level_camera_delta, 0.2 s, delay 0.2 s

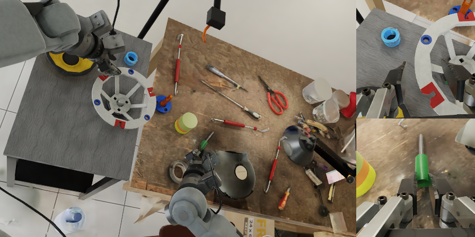R 537 912 291, 46 57 68, 74 18 -64, 16. L 203 815 474, 60 76 22, 39 -4 -92, 41. Camera 926, 42 84 35, 90 -44 0

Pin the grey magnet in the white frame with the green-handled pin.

R500489498500500500484 L500490499500498500501
